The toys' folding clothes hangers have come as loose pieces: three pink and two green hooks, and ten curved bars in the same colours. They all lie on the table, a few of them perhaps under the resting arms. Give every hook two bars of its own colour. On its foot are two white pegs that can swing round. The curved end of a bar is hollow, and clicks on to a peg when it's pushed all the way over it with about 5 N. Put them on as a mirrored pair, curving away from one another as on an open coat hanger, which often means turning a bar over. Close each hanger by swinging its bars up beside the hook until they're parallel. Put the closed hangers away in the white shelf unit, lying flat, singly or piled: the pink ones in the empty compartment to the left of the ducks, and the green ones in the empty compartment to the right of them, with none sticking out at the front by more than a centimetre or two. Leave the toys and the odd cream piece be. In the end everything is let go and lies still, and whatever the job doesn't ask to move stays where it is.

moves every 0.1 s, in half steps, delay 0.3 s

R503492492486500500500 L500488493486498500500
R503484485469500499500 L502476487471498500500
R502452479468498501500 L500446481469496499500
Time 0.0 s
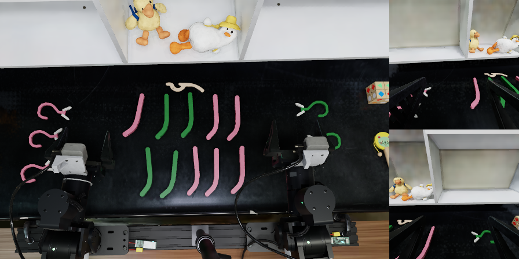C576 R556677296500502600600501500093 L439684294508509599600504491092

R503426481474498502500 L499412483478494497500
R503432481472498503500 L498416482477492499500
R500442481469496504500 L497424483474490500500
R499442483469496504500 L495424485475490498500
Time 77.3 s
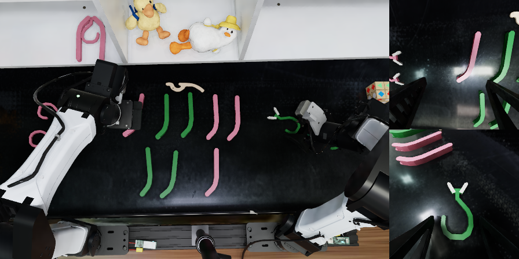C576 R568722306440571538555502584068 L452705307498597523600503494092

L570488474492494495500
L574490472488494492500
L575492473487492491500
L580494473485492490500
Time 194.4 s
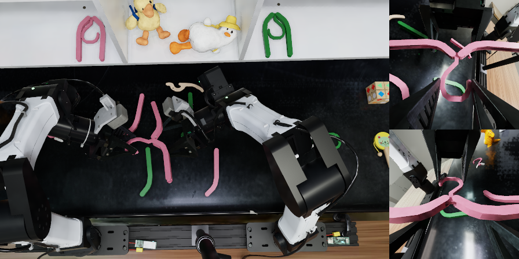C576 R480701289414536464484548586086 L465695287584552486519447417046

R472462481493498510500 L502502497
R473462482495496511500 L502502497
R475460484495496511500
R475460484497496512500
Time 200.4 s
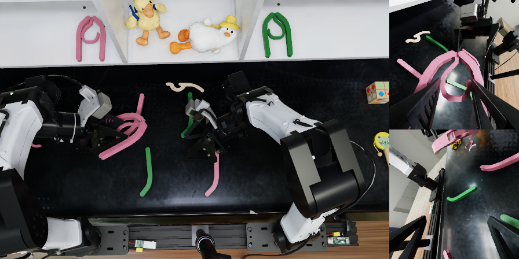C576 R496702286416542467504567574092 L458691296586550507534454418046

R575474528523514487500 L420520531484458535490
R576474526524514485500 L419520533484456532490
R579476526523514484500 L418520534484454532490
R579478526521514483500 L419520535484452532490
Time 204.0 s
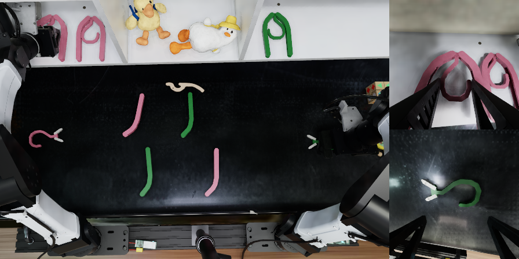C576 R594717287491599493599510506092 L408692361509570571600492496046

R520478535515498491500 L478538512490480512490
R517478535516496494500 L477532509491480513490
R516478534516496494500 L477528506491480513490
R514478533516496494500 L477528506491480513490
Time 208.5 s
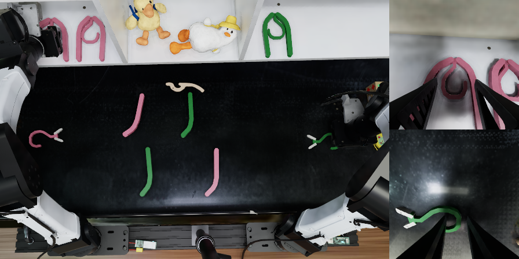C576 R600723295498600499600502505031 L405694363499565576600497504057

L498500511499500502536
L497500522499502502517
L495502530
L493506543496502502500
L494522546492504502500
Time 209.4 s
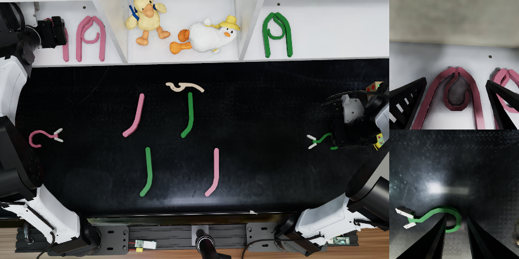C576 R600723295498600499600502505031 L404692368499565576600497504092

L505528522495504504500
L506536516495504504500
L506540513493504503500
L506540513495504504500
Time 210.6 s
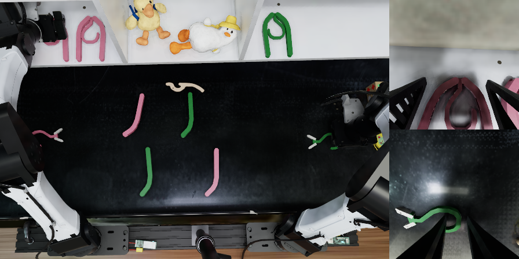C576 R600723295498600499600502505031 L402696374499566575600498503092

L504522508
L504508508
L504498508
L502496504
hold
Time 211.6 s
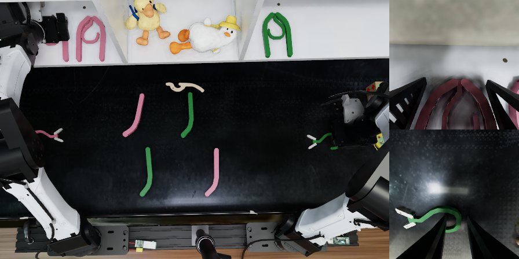C576 R600723295498600499600502505031 L402699375499568574600500502092

R500500500500500500494
R500500500500500500494 L501504498
R500500500500500500494 L501504498
L502504497
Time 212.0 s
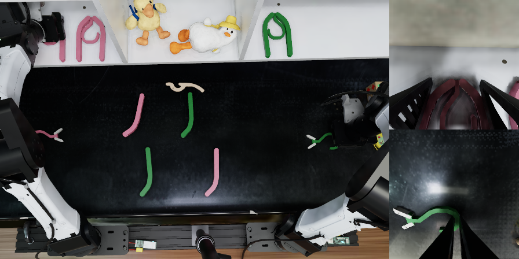C576 R600723295498600499600502505007 L402699375499567574600500502073

L502504497
R500476500 L501504496
R500452500 L501504496
R477440509503514499494 L501506496
R456438516505526496494 L501504496
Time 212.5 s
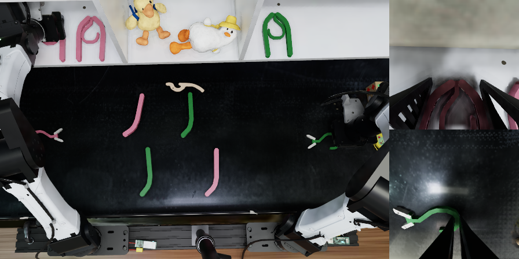C576 R600723295498600499600502505007 L403698375499567574600500502073

R439450524508538496494 L501506496
R436466525507546497494 L501504496
R439484517504552498494 L501504496
R441494509501554498494 L501504496
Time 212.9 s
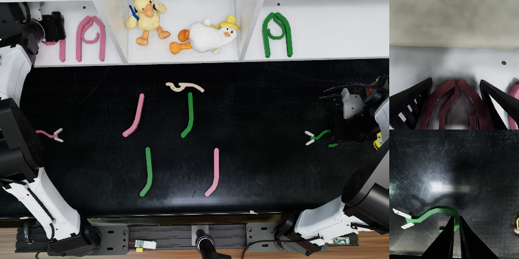C576 R596717297498600497600502500007 L403698375498567574600499503073

R447500501500554500494 L501504496
R453504495500554500494 L501504496
R462508492500548500494 L501502496
R469510492500542500494 L501502496
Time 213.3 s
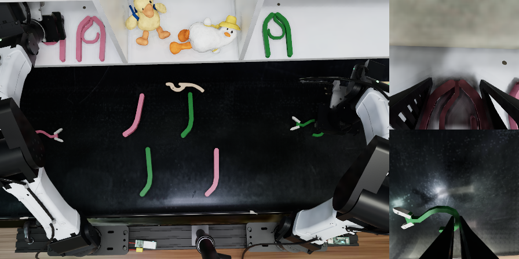C576 R586715302499600499598501480007 L402699375498567575600500503073

R480516487500530500494 L501502496
R488520482500520500494 L502502497
R490522479497512501494
R493522478496506502494
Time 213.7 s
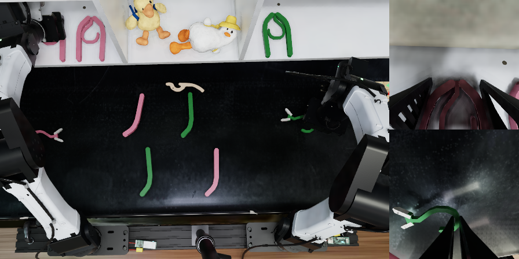C576 R581717304500600500592500460007 L402699375498567575600500503073

R492522480
R493526478494502501494
R492530476493502503494
R490530475492502502494
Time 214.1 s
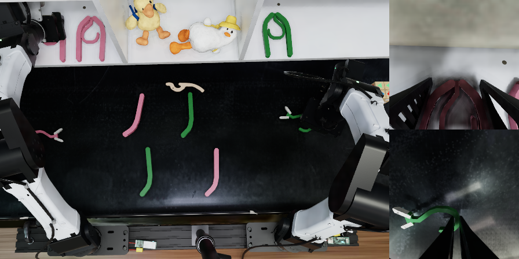C576 R580719304500600502589501455007 L403699375498567575600500503073

R490524475492502502494
R492518476492502502494
R492514476493500503494
R494514477493500503494
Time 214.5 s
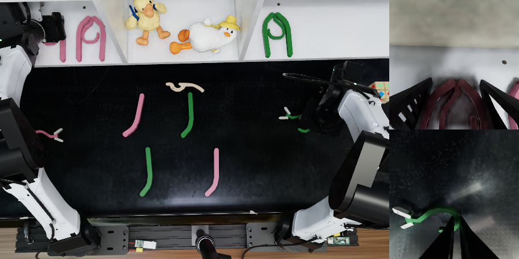C576 R580721305500600502589501455007 L403699375498567574600500503073

R494514477493500503494
R494514477493500503494
R495510482
R498506489
R499502494
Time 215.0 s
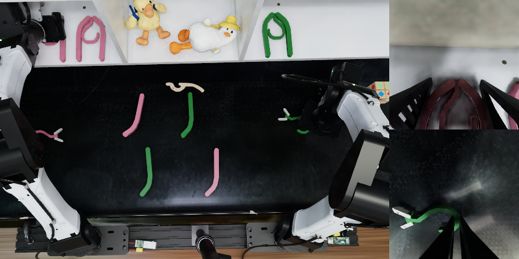C576 R580722303500600501589501454007 L403699375498567574600500503073

R499500497
R498500499
hold
R500490500500500500540 L500500500500502500491
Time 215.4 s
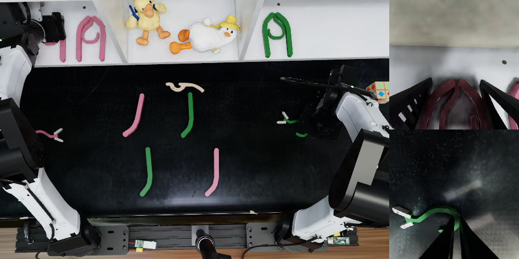C576 R579723302499600499589500454007 L403699375498567574600500503073

R500480500500500500540 L500500500500502500491
R502460501501500498540 L499502502500502500495
R503444507504500498523
R507442522509500497514
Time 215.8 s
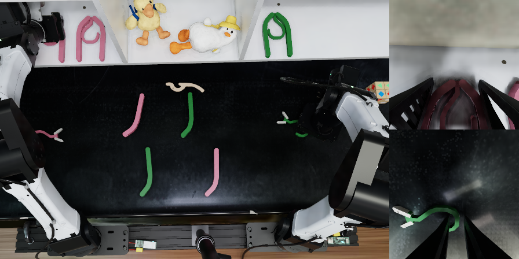C576 R579723301499600499589500454033 L403698375498567574600500503067

R511450534515454495500
R509462530514406497500
R507470522510368499500
R507470522510348499500
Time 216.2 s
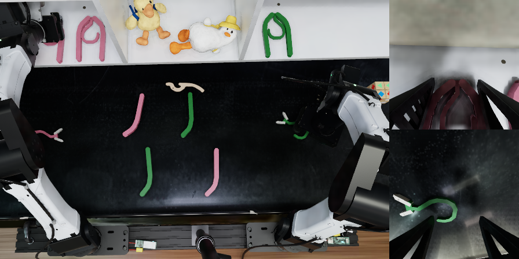C576 R578720299498600494590499456067 L403698375498567574600499503065

R507470522510338499500
R507470522510334499500
R505466522522374507500
R502462523531414518500
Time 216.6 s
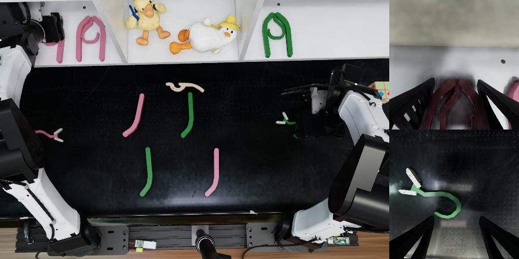C576 R579720299498600495599503512068 L403698375499567574600500502065

R494460520536446529500
R487466516537462534500
R478472512535468537500
R473472511537470539500
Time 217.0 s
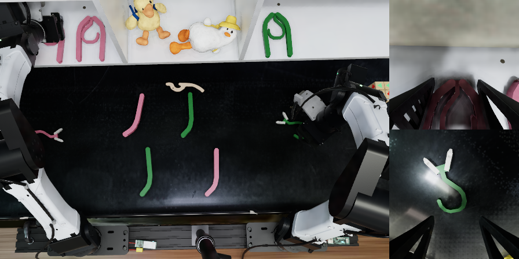C576 R580718300494600499576505565068 L403698375499567574600500502065

R472472513539472540500
R471470515540474541500
R470472516540474541500
R470474514540476541500
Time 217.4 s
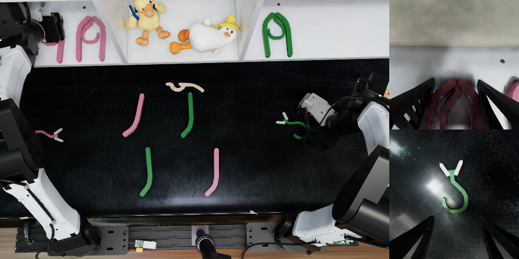C576 R579716299475596510565509575068 L403698375499567574600500501065

R469484511539476542500
R468492508536476543500
R473496508532478538500
R479496510528482533500
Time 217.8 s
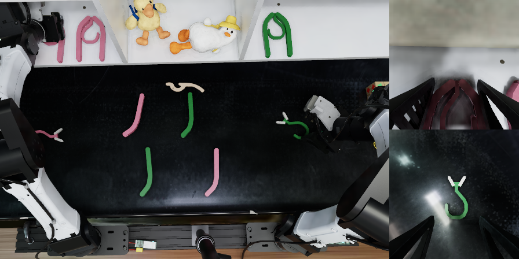C576 R577714301457587523556506583068 L403698375500567574600499501065

R485490512523488523500
R493486514518494512500
R499480516514498507500
R501484513511500505500
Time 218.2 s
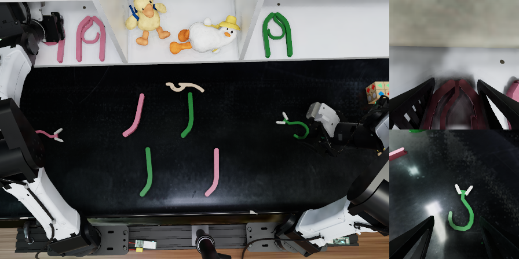C576 R574716300441576527548506588068 L403698375500567574600499501065

R502484511508500505500
R502486511507502504500
R502488511505502503500
R505490511
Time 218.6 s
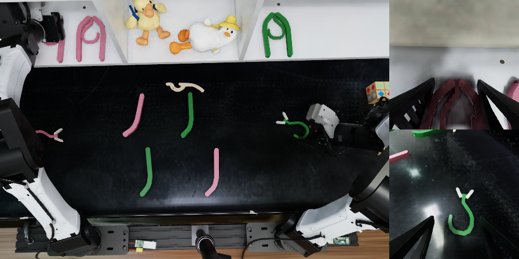C576 R573716300437572529544503590068 L403698375500567574600499501065

R504494508
R502496504
hold
hold
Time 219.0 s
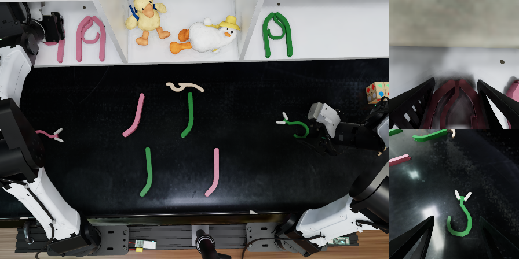C576 R573714301436570531545502589068 L403698375500567574600499501065

R499510497500508500500 L498500499499498502494
R499518494500518500500 L498502499499498502494
R494524487497524501500 L498500499
R487522480492526504500
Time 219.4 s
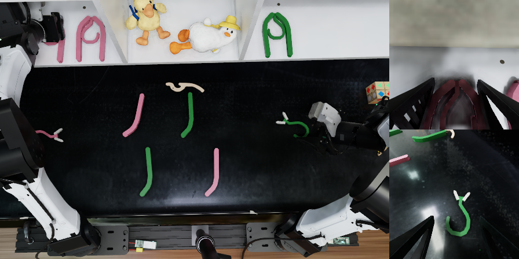C576 R573714302436570531545501589068 L403698375500567574600499501064

R488508485495518504500
R491500489495512504500
R492496490496508502500
R494496491
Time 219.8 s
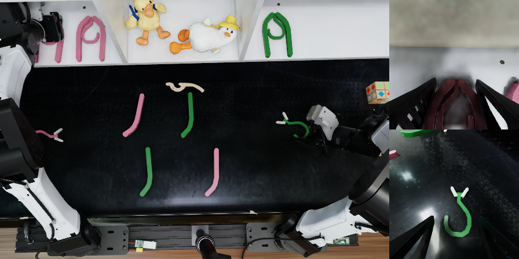C576 R573718301440571537553500585068 L403698375500567574600499501060

R494498491
R494498491
R498504496
R502510501
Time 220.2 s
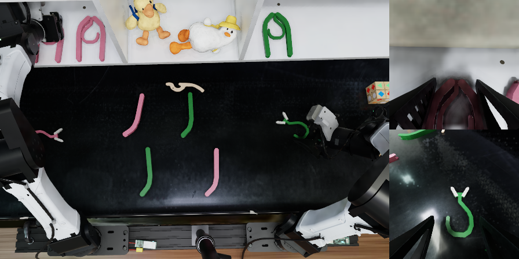C576 R573718301440571538556502583068 L403698375500567574600499501060

R503514502
R500518500
R500522500
R499526497
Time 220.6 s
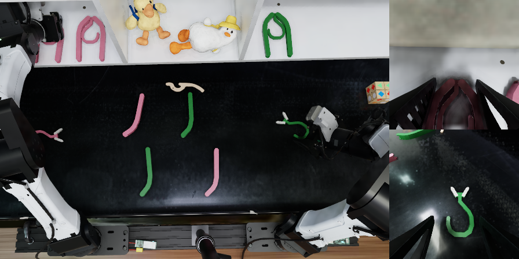C576 R573718301441571540557501582068 L403698375499567574600499501060

R498528496495500504500
R498526499
R498522496495500504500
R496518495495500504500
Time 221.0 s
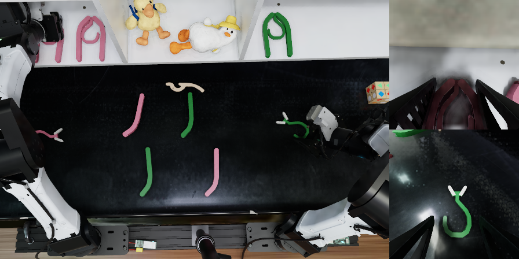C576 R574719302442571540557500582068 L403698375499567574600499502060

R496516495495500504500
R496514495
R496514495495500504500
R496514495495500504500
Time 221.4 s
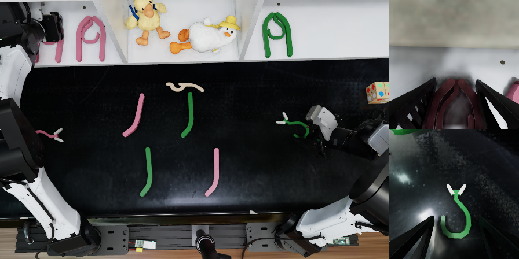C576 R574721302442571541557499582068 L403698375499567574600499502060

R498510496
R498506499
hold
hold
hold
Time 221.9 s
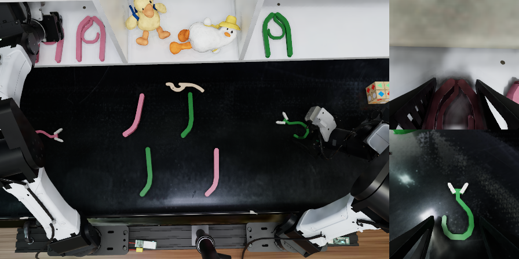C576 R574722302441571539557502582068 L403698375499567574600500502060

hold
L500486500503500499533
L501474498504500501533
L504458498516502498516
L508438498526504498500
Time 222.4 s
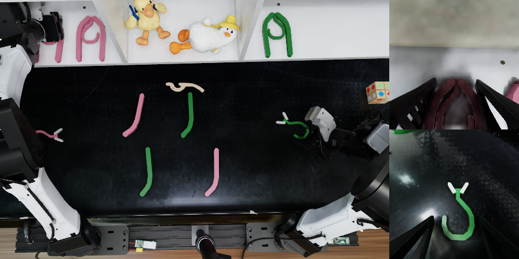C576 R574723302441571539557502582068 L403699375498567574600500502068

L511436483523506498500
L513432470518506498500
L519434450516508498500
L523434436516506498500
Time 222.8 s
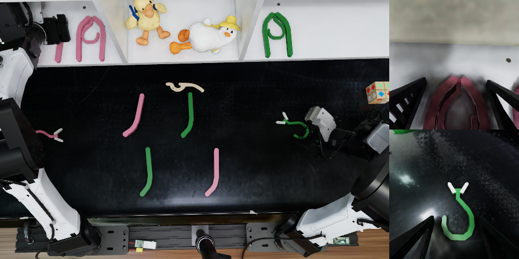C576 R574723302441571539557502582068 L402700374496566575600501504092

L528436428517506499500
L532438430518506498500
L537440433518506498500
L541442434518508498500
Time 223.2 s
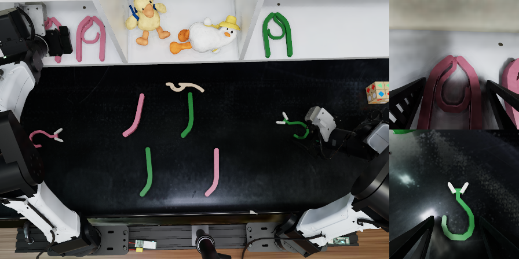C576 R574723302441571539557502582068 L405700364496567574600501504092

L547446435518508498500
L551448438518506498500
L558452440511506498500
L563458441505508496500
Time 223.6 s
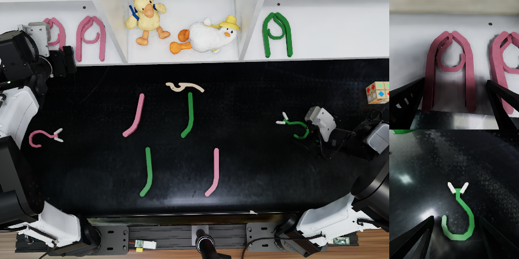C576 R574723302441571539557502582068 L408700351496567574600501505092

L563462441498506496500
L560458446493504496500
L559454450493502496500
L557454454494502494500
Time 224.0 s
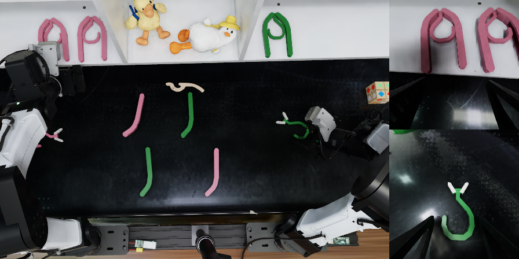C576 R574723302441571539557502582068 L415702338496571570600501504092

L559458455494500494500
L561462454493500493500
L562466457493498493500
L562466460494498491500
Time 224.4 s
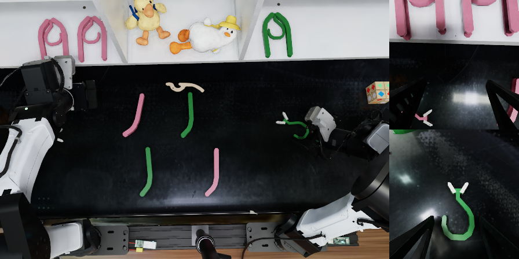C576 R574723302441571539557502582068 L424704326497583556600501504092

L562466464494496491500
L564466465495496489500
L566464472495494489500
L569462476496494488500
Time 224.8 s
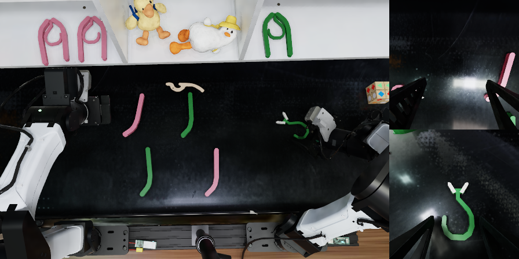C576 R574723302441571539557502582068 L432706315496591542600502503092

L571462482497492486500
L573468483497492486500
L575478480493490486500
L578486477491490485500
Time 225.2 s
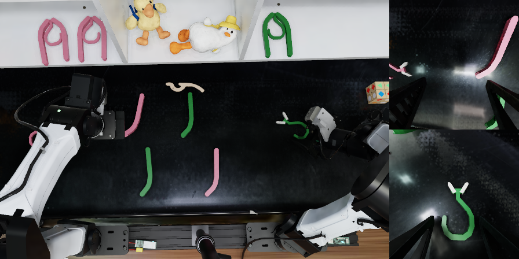C576 R574723302441571539557502582068 L440710303495597524600505503092

L578488480489490483500
L580488481488490482500
L579488485484490480500
L577488488484490477500
